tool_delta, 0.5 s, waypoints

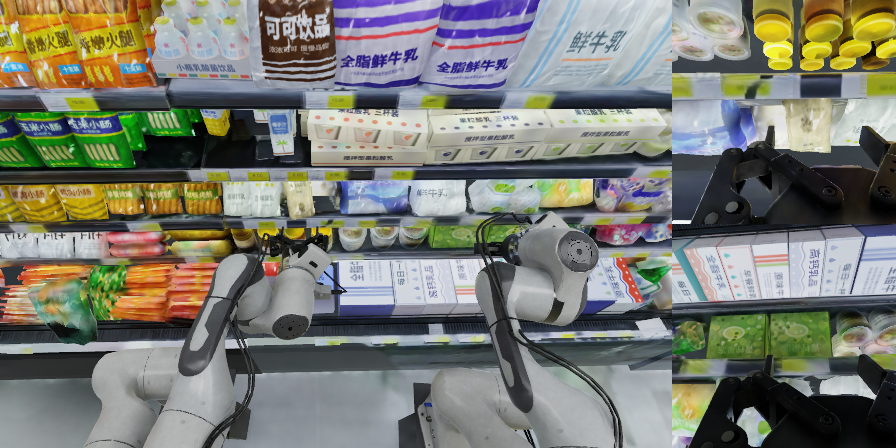R 428 857 456, 4 88 48, -100 2 4, 87. L -82 880 524, -2 42 91, -100 -1 -1, 88. Camera 1462, 1 85 52, 100 -2 0

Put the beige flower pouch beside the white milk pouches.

L501509487499500498499
